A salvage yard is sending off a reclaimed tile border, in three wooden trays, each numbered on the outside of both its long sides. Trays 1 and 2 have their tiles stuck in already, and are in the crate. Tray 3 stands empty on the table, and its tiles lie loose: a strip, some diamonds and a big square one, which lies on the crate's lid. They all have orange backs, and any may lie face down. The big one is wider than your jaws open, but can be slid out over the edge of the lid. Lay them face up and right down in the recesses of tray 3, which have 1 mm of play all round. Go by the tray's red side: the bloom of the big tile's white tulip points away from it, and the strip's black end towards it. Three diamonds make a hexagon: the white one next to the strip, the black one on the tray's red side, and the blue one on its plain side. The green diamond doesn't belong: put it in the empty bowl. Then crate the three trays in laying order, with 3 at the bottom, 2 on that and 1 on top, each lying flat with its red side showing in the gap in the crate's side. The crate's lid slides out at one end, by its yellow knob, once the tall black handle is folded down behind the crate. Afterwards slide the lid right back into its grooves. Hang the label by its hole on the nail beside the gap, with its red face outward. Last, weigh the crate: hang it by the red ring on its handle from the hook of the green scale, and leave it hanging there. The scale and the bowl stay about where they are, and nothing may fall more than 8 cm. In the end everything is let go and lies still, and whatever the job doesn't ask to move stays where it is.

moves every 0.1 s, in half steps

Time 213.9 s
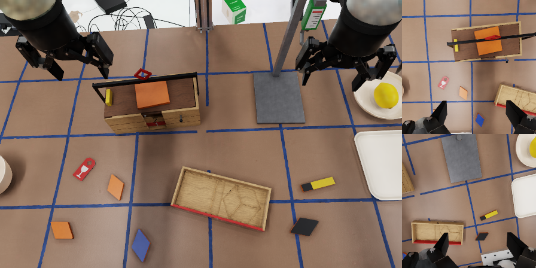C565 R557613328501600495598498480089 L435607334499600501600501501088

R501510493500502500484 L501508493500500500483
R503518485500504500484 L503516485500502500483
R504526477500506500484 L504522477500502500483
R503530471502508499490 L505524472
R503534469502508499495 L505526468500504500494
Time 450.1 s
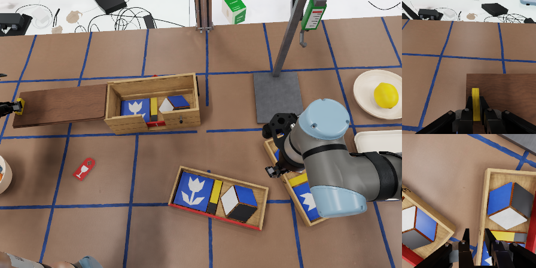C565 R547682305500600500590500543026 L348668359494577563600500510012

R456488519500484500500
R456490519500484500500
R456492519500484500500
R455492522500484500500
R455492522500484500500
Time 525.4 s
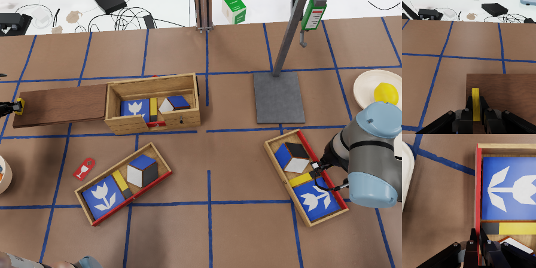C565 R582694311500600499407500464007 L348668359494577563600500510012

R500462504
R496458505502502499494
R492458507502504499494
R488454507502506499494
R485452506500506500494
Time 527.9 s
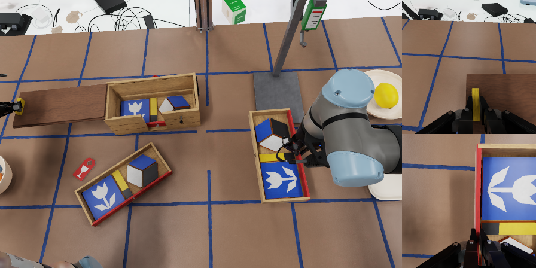C565 R560677318500600500400500495007 L348668359494577563600500510012

R458488514500516500494
R456486515500518500494
R454486516500518500494
R453486514500518500494
R451486515500518500494
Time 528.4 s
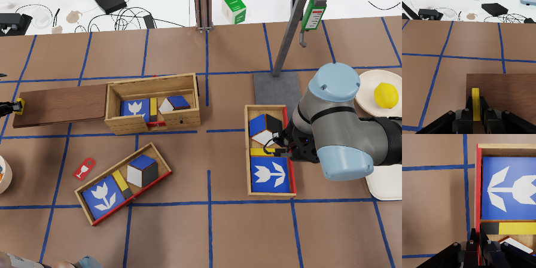C565 R553675320500600499400500504007 L348668359494577563600500510012

R461488512500516500494
R459488513500516500494
R459488513500516500494
R458488514503518501494
R456486515503518501494
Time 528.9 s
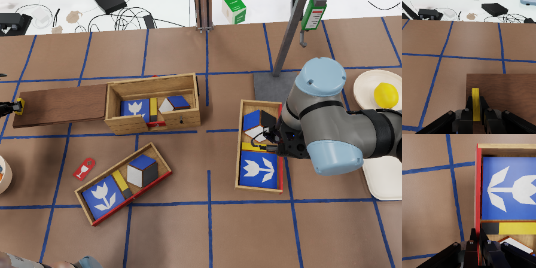C565 R547674322500600499401500513007 L348668359494577563600500510012

R454486516503518501494
R452486517500518500494
R451486515500518500494
R459488513500516500494
R459488513500516500494
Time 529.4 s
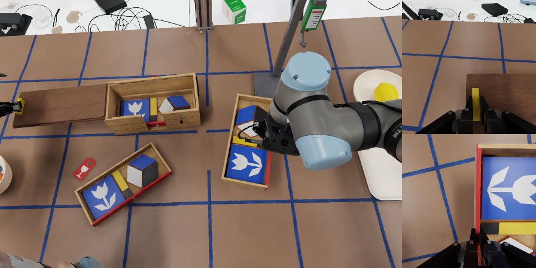C565 R541672324500600500402500522007 L348668359494577563600500510012

R459488513500516500494
R458486514500516500494
R453486514500518500494
R453486514500518500494
R451486515500520500494
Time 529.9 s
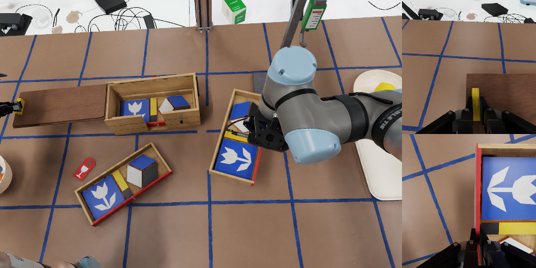C565 R534671326500600500405500530007 L348668359494577563600500510012

R451486515500520500494
R461488512500516500494
R461488512500516500494
R459488513500516500494
R458488514500516500494
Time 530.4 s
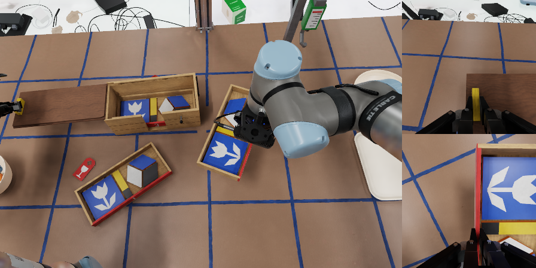C565 R528669328500600499408500539007 L348668359494577563600500510012

R454486516502518499494
R453486514502518499494
R451486515502518499494
R451486515500518500494
R459488513501516502494
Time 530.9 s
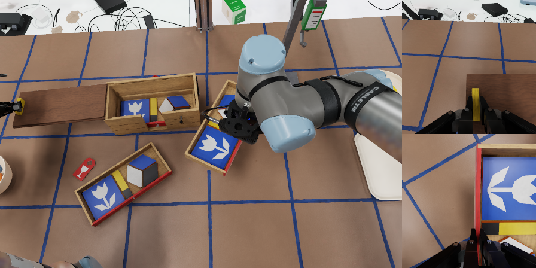C565 R522668330501600500412501547007 L348668359494577563600500510012

R459488513501516502494
R459488513501516502494
R457488512500516500494
R453486514500518500494
R453486514500518500494
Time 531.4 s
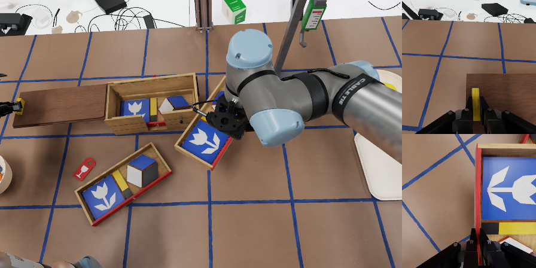C565 R516666332500600500416500554007 L348668359494577563600500510012

R451486515500518500494
R451486515500520500494
R461488512500516500494
R461490512500516500494
R459490513500516500494
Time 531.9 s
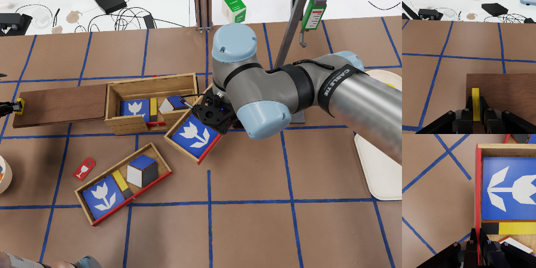C565 R510665334500600499422500562007 L348668359494577563600500510012

R457492512500516500494
R453492514500518500494
R451492515500518500494
R451492515502520499494
R449492514502520499494
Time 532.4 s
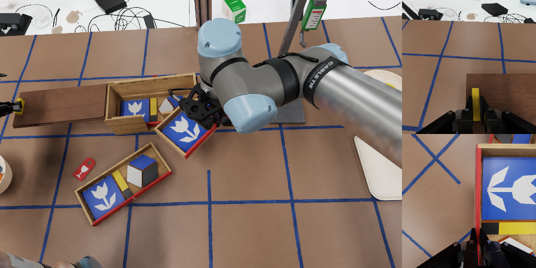C565 R503664336500600499428501569007 L348668359494577563600500510012

R460492510502516499494
R460494510500514500494
R461496512501514502494
R457496512501516502494
R453496514501518502494
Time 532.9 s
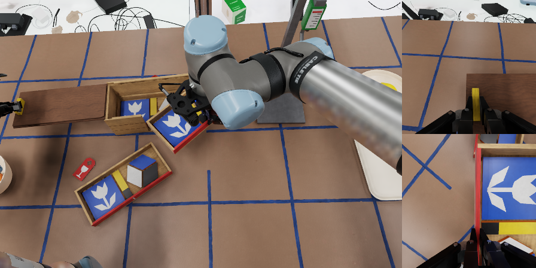C565 R497663338500600500434500575007 L348668359494577563600500510012

R450496513500520500494
R449496514500520500494
R449496514500520500494
R461498512500514500494
R461498512500514500494
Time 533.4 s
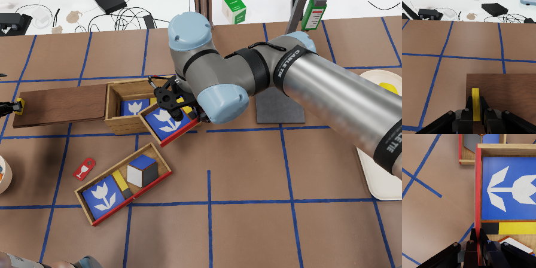C565 R490663340500600500441500581007 L348668359494577563600500510012

R461498512500516500494
R457498512500516500494
R453498514500518500494
R450496513500520500494
R449496514500520500494
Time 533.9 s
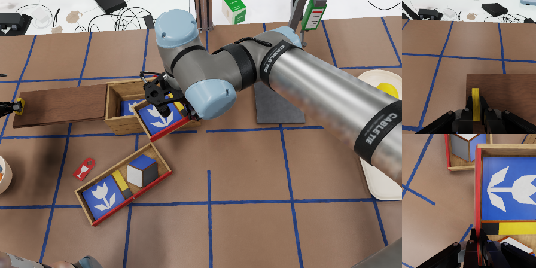C565 R484663342500600499448501586007 L348668359494577563600500510012

R449496514500520500494
R461498512500514500494
R461498512501514502494
R461498512501516502494
R457498512501516502494
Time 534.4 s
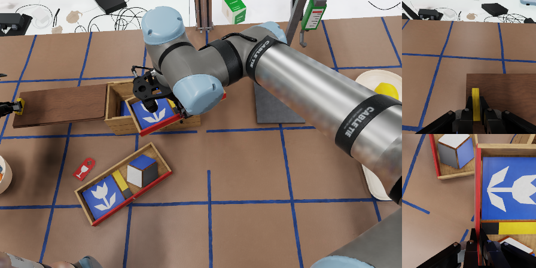C565 R478663344500600499456501590007 L348668359494577563600500510012

R452498512500518500494
R450498513500518500494
R450498513500520500494
R450496513502520499494
R450496513502520499494
